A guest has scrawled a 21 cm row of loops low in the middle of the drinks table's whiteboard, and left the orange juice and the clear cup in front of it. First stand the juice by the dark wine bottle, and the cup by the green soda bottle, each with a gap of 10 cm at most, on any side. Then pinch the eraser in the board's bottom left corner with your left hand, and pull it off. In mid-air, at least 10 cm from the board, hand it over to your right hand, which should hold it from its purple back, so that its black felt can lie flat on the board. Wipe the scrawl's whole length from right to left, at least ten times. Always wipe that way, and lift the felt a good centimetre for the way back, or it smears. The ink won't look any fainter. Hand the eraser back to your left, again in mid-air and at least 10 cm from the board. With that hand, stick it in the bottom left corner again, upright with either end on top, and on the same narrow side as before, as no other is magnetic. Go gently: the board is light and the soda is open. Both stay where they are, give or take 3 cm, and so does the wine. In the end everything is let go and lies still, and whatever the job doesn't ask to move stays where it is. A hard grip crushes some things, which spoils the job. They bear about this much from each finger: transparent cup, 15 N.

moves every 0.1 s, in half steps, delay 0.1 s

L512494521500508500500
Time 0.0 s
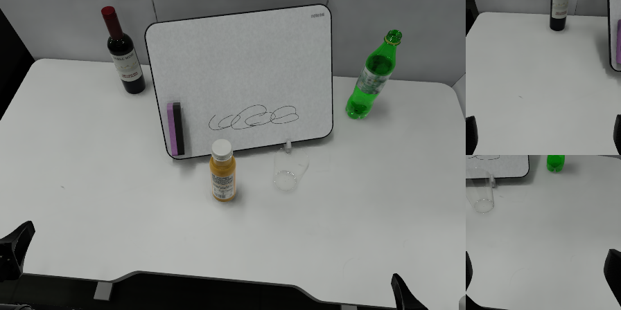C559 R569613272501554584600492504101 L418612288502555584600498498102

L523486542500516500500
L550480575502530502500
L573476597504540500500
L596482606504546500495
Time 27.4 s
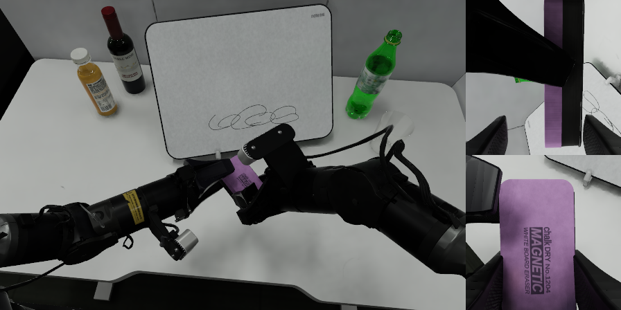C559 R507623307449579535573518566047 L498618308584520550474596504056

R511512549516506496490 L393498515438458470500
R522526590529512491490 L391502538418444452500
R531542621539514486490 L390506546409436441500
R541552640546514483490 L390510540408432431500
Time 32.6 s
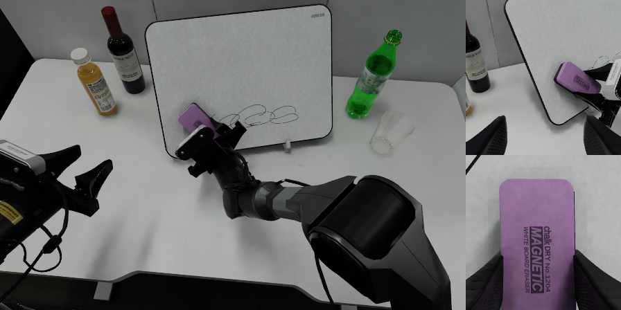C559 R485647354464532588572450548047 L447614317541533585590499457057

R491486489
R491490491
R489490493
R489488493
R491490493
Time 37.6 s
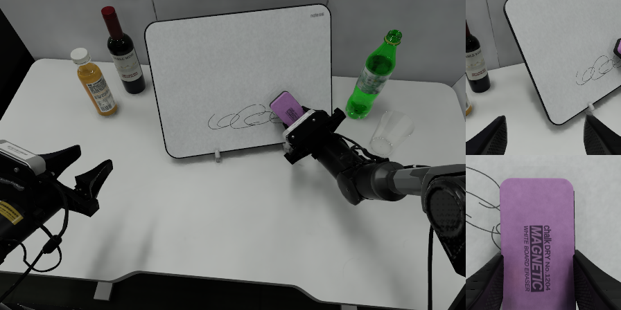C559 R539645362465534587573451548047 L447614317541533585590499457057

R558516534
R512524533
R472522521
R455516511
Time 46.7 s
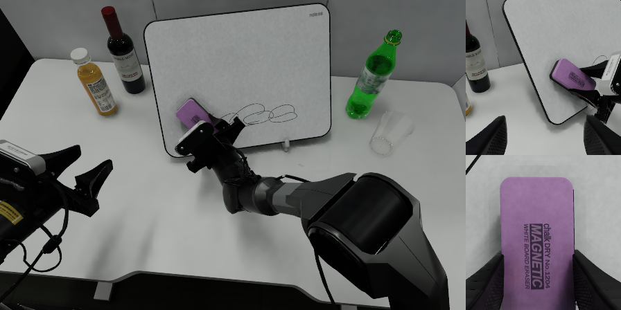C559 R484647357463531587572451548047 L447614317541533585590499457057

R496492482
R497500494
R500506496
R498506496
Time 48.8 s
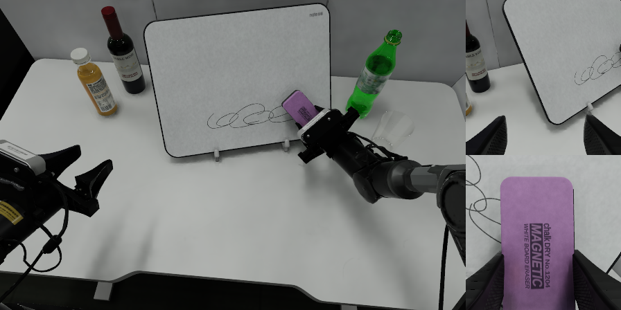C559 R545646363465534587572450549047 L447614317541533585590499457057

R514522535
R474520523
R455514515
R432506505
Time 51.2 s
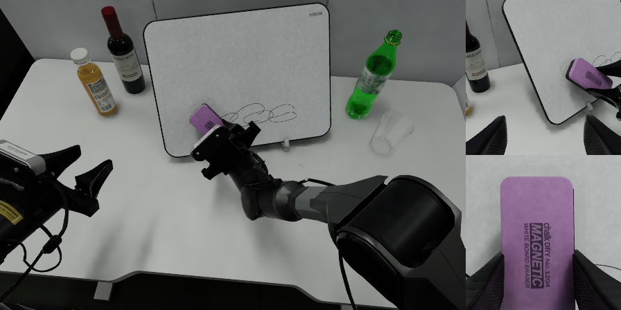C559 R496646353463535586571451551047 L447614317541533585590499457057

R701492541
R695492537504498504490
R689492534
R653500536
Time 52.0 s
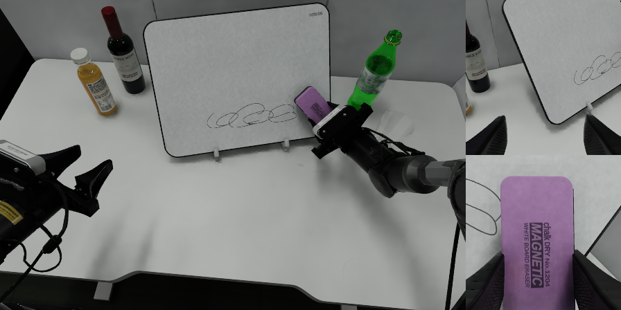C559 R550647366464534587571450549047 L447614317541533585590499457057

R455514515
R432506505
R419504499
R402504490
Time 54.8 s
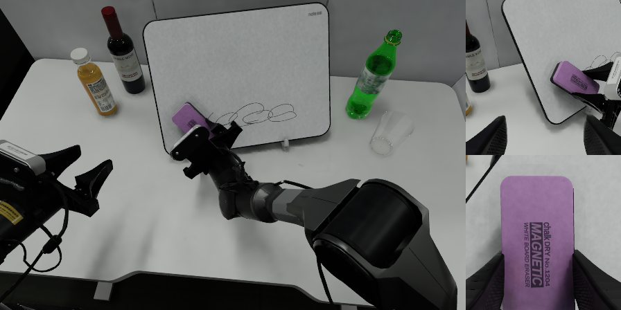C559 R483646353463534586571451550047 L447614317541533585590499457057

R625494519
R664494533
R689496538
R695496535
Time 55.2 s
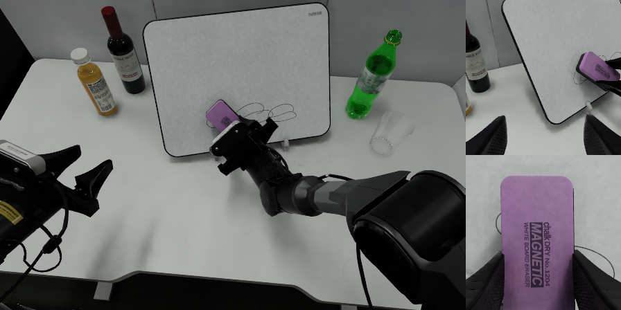C559 R505645356464535587572451549047 L447614317541533585590499457057

R691496534
R684498531
R650506532502496502490
R620512533
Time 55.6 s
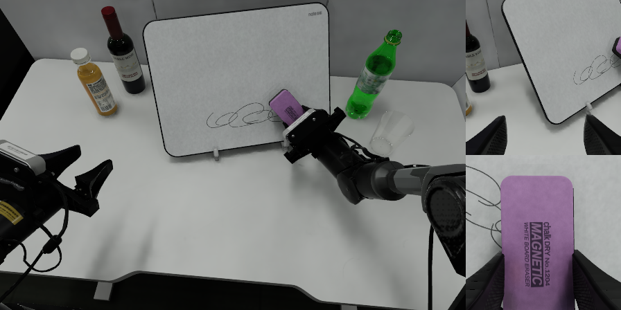C559 R539645362465534587573451548047 L447614317541533585590499457057

R558518536
R512526535
R472524523
R453518513
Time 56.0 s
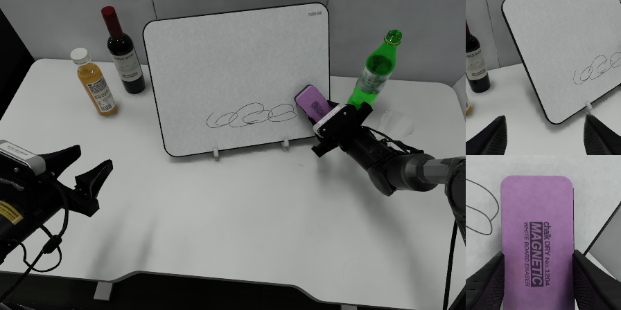C559 R549647367464533587572451549047 L447614317541533585590499457057

R430512503
R417508497
R400506491
R392510485
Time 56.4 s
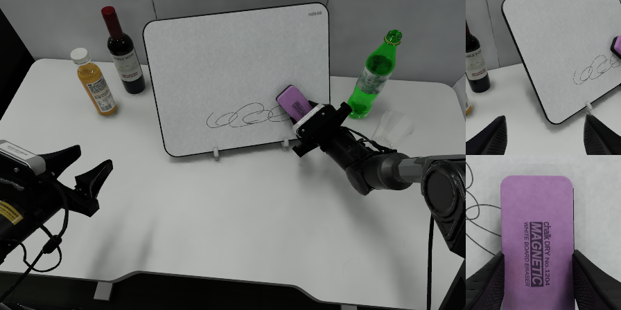C559 R537648367462532587572451549047 L447614317541533585590499457057

R387514482
R387516480
R387514482
R385510482
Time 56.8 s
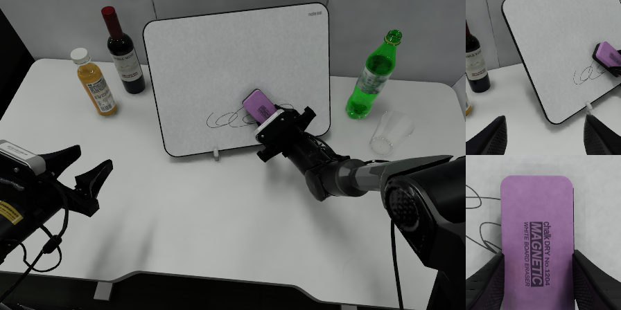C559 R518648364462531587572451549047 L447614317541533585590499457057

R385508482498502500490
R383510480
R389510482
R392512483
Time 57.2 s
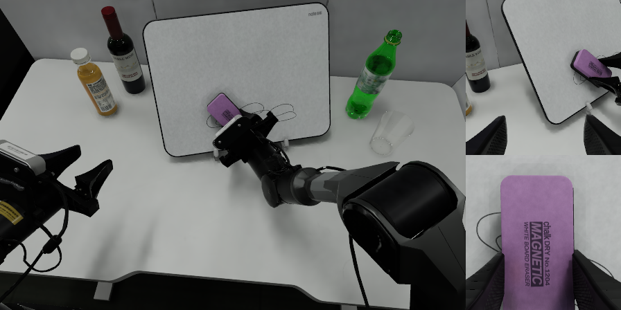C559 R498647361462531587572451548047 L447614317541533585590499457057

R412512485
R428512488
R459500474
R482486462496498500490
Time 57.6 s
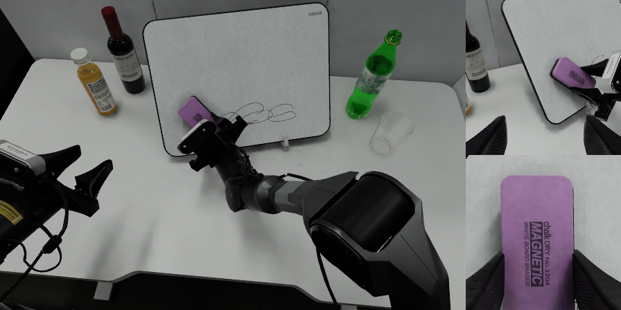C559 R485647358463531588572450548047 L447614317541533585590499457057

R529484471
R567486487
R622496509
R662500529500500500490
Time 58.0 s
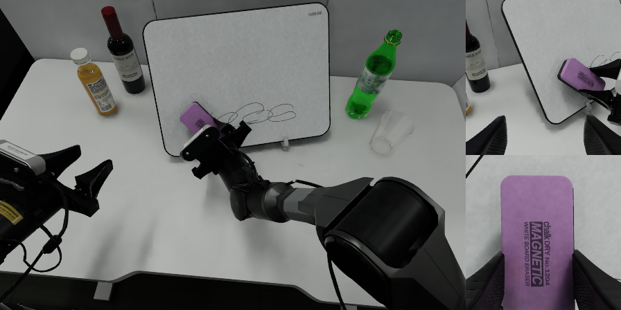C559 R490645353462533587571451550047 L447614317541533585590499457057

R689498536
R695496537
R691496534
R687498532502496502490
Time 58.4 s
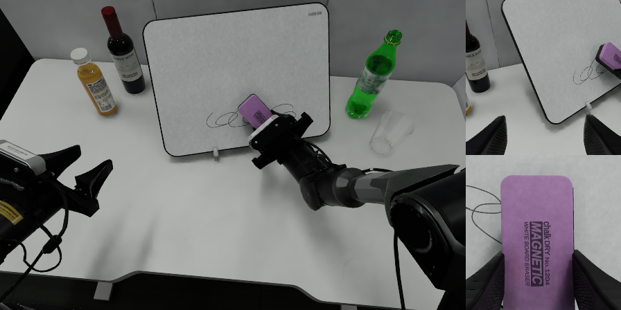C559 R522645359464534587572451549047 L447614317541533585590499457057

R650506532
R620514535
R556520536
R512526535
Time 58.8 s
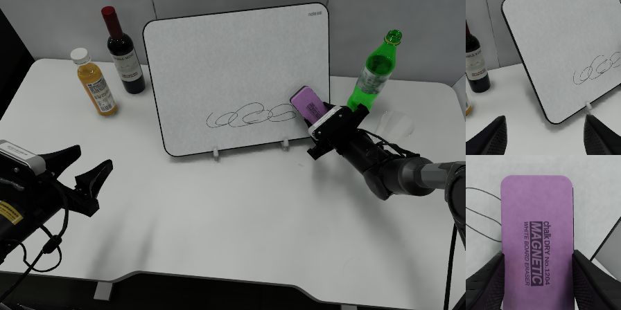C559 R548646365464533587572450548047 L447614317541533585590499457057

R472524523
R453518513
R430512502
R417508497
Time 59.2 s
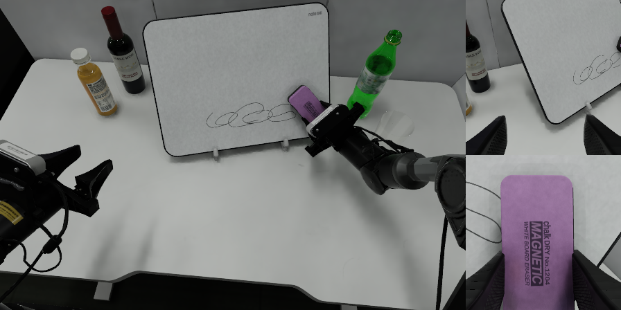C559 R545648368462533587572451550047 L447614317541533585590499457057

R400506491
R392510485
R385514480
R383516478
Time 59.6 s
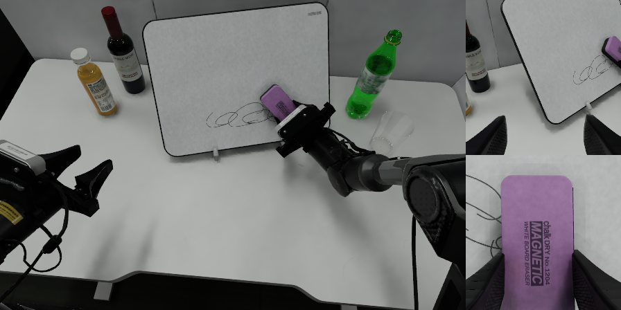C559 R528647366462530587572451549047 L447614317541533585590499457057

R385516480
R385512482
R385510482
R385510480496502500490
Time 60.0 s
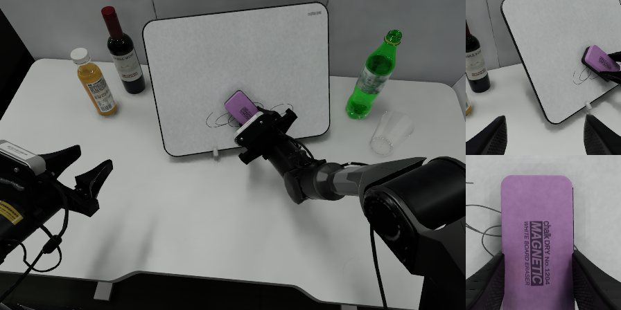C559 R508647362462531587572451549047 L447614317541533585590499457057

R389512482
R391512481
R412512485
R428514488
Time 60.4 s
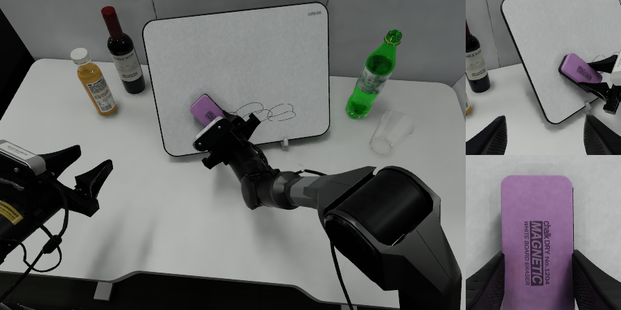C559 R490647359462531587573451548047 L447614317541533585590499457057

R459500474
R482484460
R493486469
R496490482
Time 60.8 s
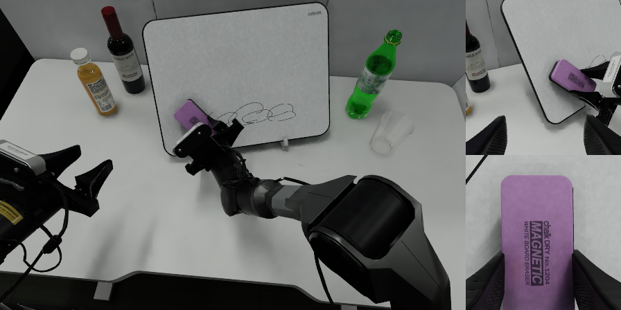C559 R483646355463532587572451549047 L447614317541533585590499457057

R497500494
R500504496
R498504496
R498504498
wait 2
R532500501
R565498503
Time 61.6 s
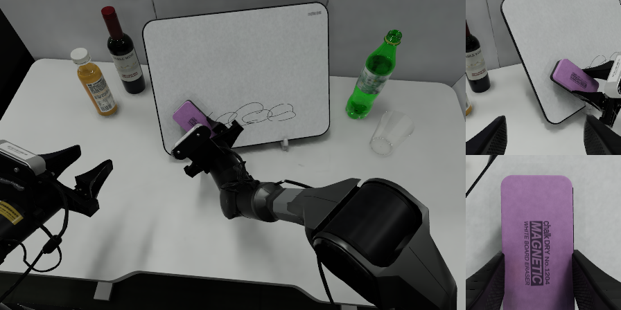C559 R483645353463532587572451549047 L447614317541533585590499457057

R622498515
R666496530
R693494540
R699492539502500502490
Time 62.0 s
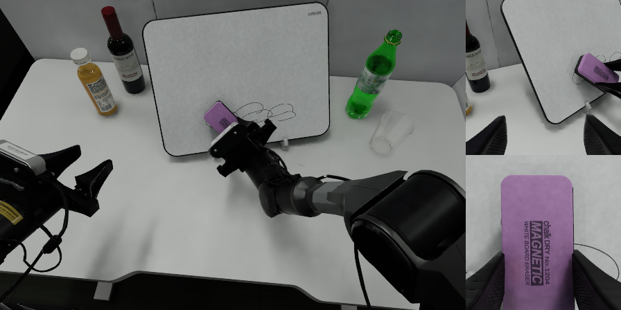C559 R504646355463535586571451550047 L447614317541533585590499457057

R695490537
R689492534
R655500536
R623508537
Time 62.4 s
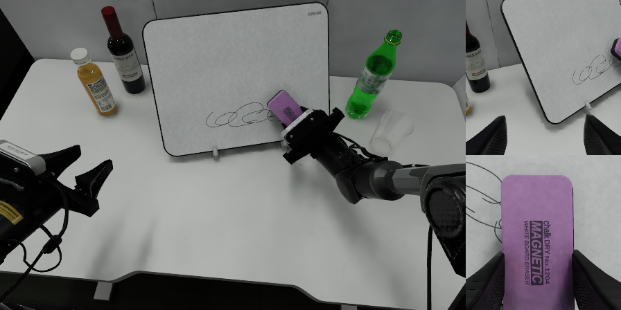C559 R538646362465535587572451549047 L447614317541533585590499457057

R558514538504496504490
R512522535
R474520523
R455514515
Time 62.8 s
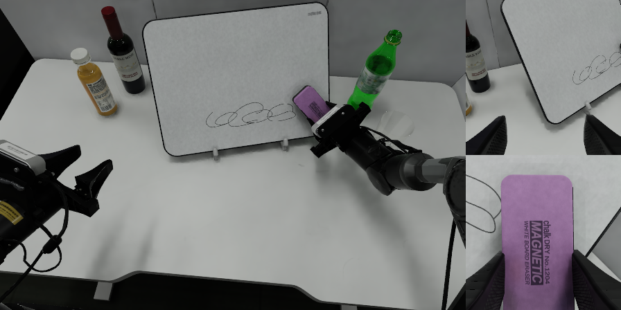C559 R549648367464534587572451550047 L447614317541533585590499457057

R432504503
R419500497
R398504491
R392508485
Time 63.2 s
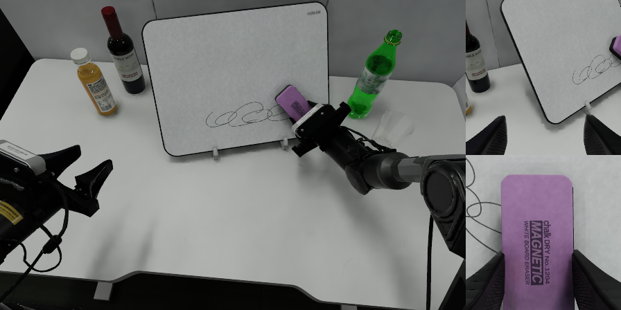C559 R537648367462532587572451550047 L447614317541533585590499457057

R389512482
R389512482
R389510482
R390506484
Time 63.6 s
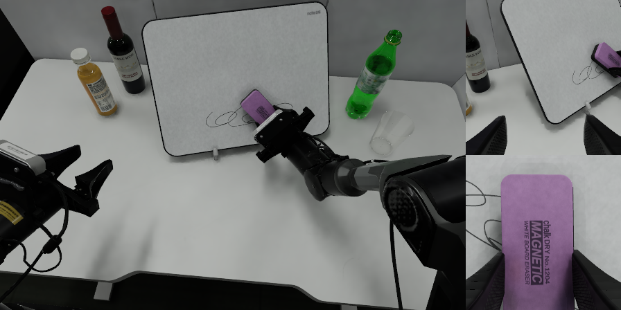C559 R517648364462532587571451550047 L447614317541533585590499457057

R388506484
R388506484498502502490
R392506483
R396506485
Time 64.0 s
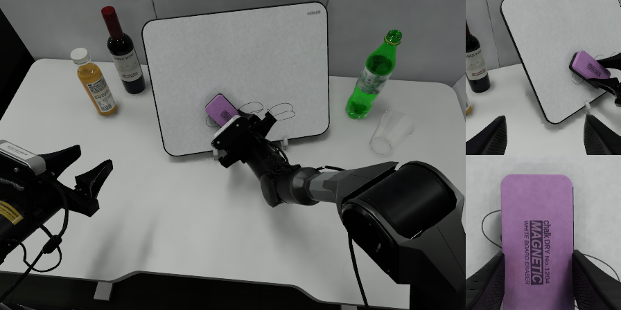C559 R495648360462532587572451550047 L447614317541533585590499457057

R414508489
R433508491
R463494478
R488480465
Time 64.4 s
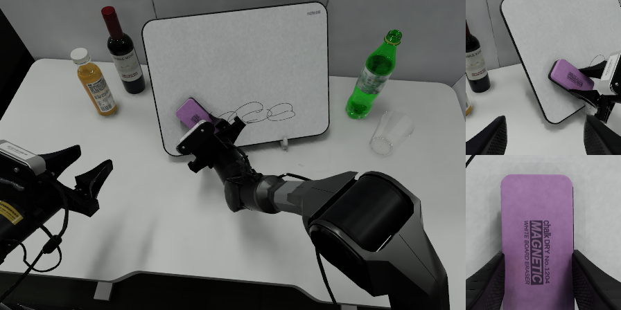C559 R484648357462532587572451550047 L447614317541533585590499457057

R533480474
R571482490
R626490515
R668492532
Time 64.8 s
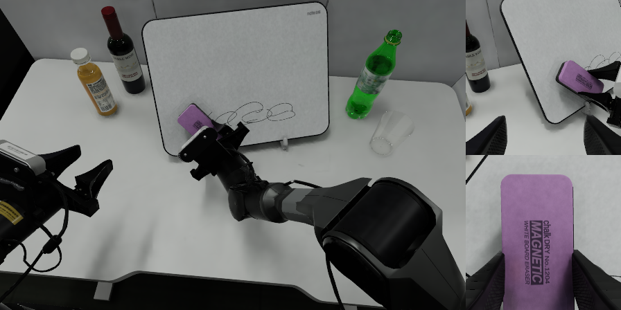C559 R489646353462535586571451551047 L447614317541533585590499457057

R693492540
R701492541504500502490
R695492537
R689492534
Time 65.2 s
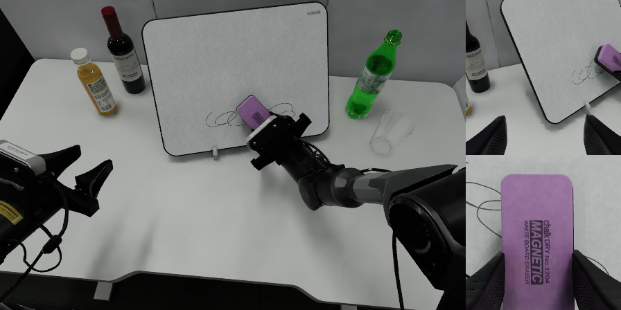C559 R522646359464535587572451550047 L447614317541533585590499457057

R653500536
R623508537
R560514538
R514522535
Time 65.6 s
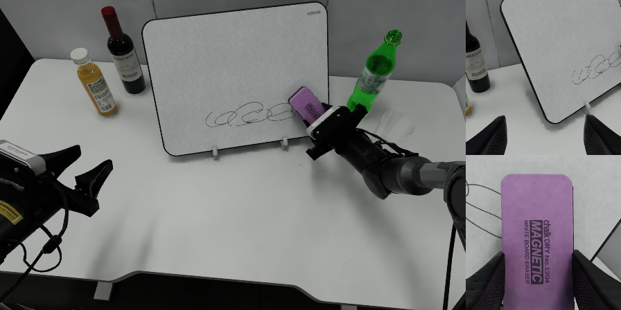C559 R548646365464534587572451549046 L447614317541533585590499457057

R474520523
R453514515
R432506503
R419502499
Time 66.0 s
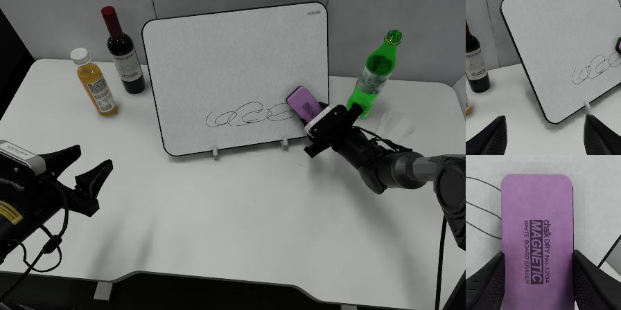C559 R545649368463534586572452550046 L447614317541533585590499457057

R402502490
R392506485
R387510482
R389512480
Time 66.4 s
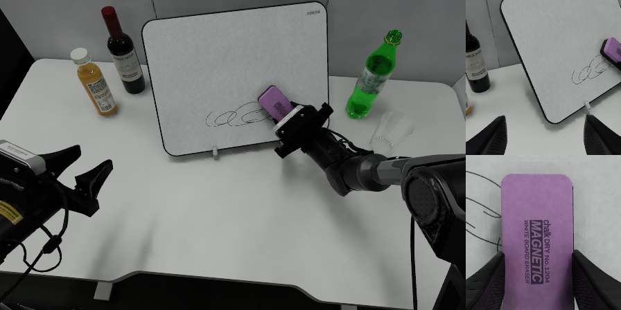C559 R525648365461532586571451550046 L447614317541533585590499457057

R389510482
R390506484500504502490
R390504486
R388504484
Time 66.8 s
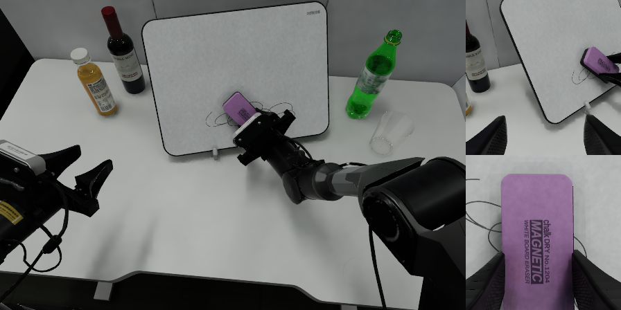C559 R507648362462532587571451550046 L447614317541533585590499457057

R392506485
R394508485
R414508489
R433510491
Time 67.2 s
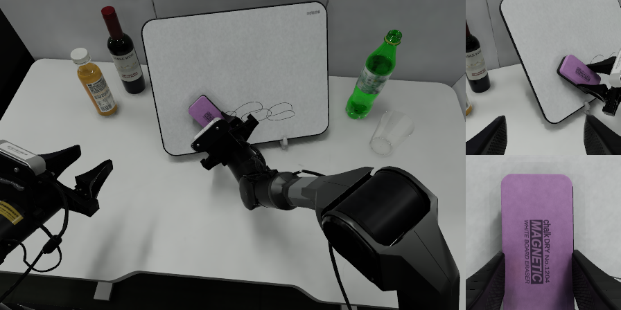C559 R489648359462531587572451549046 L447614317541533585590499457057

R463496478
R488480463
R499482470
R500486486
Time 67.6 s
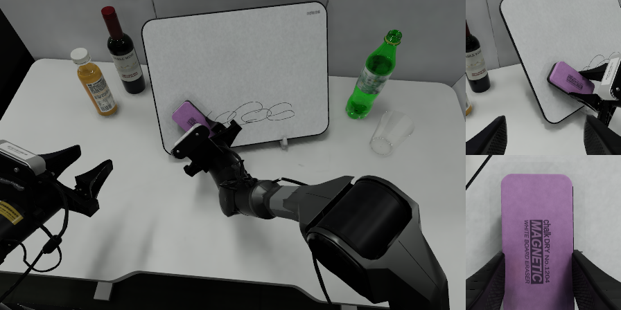C559 R482647355463533587572451549046 L447614317541533585590499457057

R502494498
hold
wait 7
R504482483498500502490
R508466463
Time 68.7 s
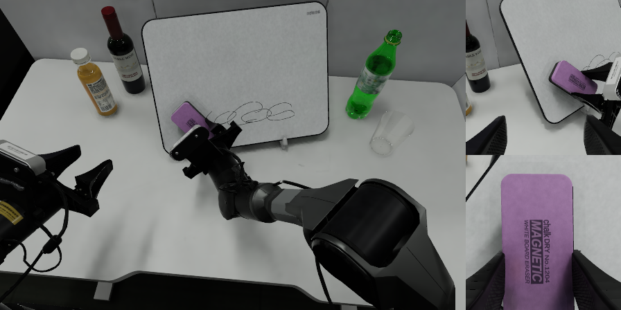C559 R483645353463533587572451549046 L447614317541533585590499457057

R513442434495498511490 L522496498495506490500
R517426414492494519490 L546492495492510479500
R527422397484490534490 L583484487482518462500
R534424386477486547490 L611476482474520448500
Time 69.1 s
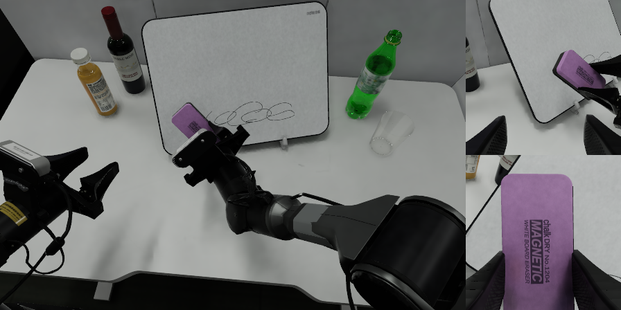C559 R486634342460532586575457551046 L451614316546534582588493453057

R543440377469484552490 L628472470466524441500
R548452370465484550490 L633472462459524440500
R551472374464484544490 L624476453458522446500
R551486378464486538490 L617478445461522454500
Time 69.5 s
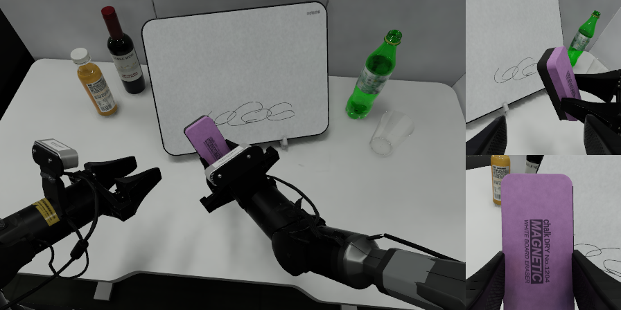C559 R495621322446530578579488560046 L471611310567532567573457447057

R542500403471488529490 L589482452470518467500
R530508426476492521490 L565486465475512475500
R514510460485494510490 L536490482486506485500
R504510481492496503490 L519490494495502490500
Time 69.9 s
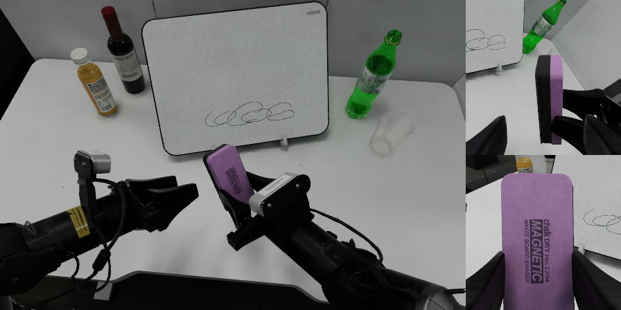C559 R502619307437530571576511564046 L485610303578531554559436451057

R499508492 L510492499
R500508496 L508494501
R498506498 L506494501
R498506498 L504496502
